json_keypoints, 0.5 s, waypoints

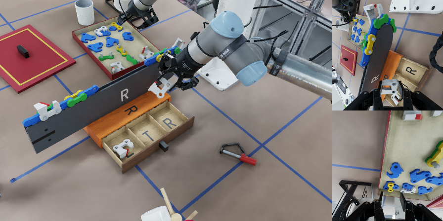R 204 -416 76, 7 -61 -79, 99 10 0, 48. L 404 86 187, 23 -45 -87, -32 81 -50, 47. Camera 936 621 904, -47 -46 -75, -75 66 7
{"right": {"points": [196.0, -342.9, 170.4, 169.9, -419.9, 75.7, 237.8, -412.7, 75.8]}, "left": {"points": [376.3, 139.3, 291.1, 392.9, 113.1, 170.3, 414.3, 58.7, 204.0]}}

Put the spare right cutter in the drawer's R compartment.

{"right": {"points": [196.0, -342.9, 170.3, 170.1, -419.8, 75.6, 237.6, -412.7, 75.7]}, "left": {"points": [359.9, 113.9, 233.8, 385.1, 128.2, 116.5, 385.1, 100.6, 116.4]}}
